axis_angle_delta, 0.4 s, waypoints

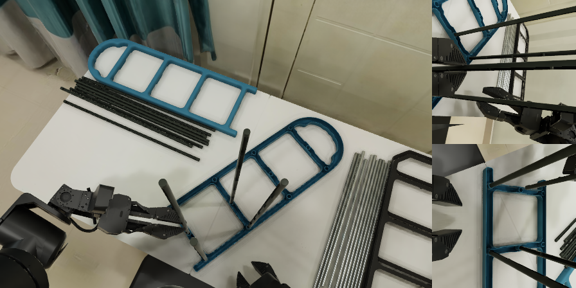R 186 -45 69, 29 50 -81, 86 -50 0, 35. L 208 148 156, 29 -87 -41, -95 -31 -1, 9. Camera 150 28 888, 35 16 -92, 42 -91 0

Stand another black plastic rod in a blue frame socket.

right position: 0.0 0.0 0.0; gripper: 3.5
left position: 0.1 -0.1 -0.8; rotation: -0.52 -0.62 0.59 0.2; gripper: 0.0
